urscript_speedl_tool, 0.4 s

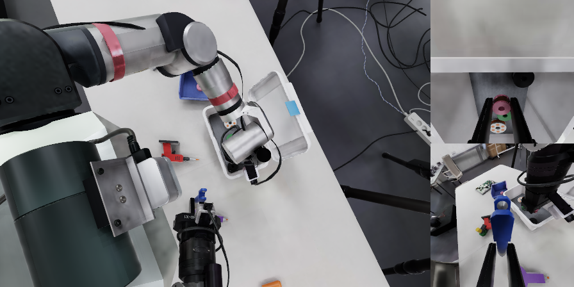R -51 721 -59, -6 57 82, 96 26 -11, 16. L 83 860 107, 0 100 0, -94 0 -35, 27. Camera 918, 0 99 15, 100 0 0

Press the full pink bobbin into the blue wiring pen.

speedl(in_tool([0.057, -0.014, 0.013, 0.05, 0.18, 0.08]), a=5) # right
rq_move(255) # right
speedl(in_tool([0.000, 0.000, 0.000, 0.00, 0.00, 0.00]), a=5) # left
rq_move(255) # left
